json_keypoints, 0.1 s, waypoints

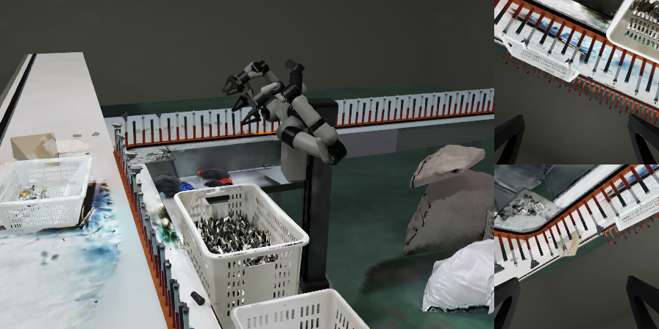R 321 -248 564, 78 0 -62, 30 88 37, 89. L 322 250 565, 78 1 -62, -31 87 -38, 90. Base. Camera 556 2100 1039, -13 -93 -34, -99 14 0
{"right": {"points": [226.8, -248.3, 638.4, 304.6, -295.9, 543.3, 336.7, -200.1, 584.0]}, "left": {"points": [227.9, 248.6, 640.0, 304.8, 297.2, 544.4, 339.1, 202.1, 586.5]}, "base": [0.0, 0.0, 0.000]}

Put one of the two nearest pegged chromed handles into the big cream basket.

{"base": [17.1, -10.9, -0.009]}
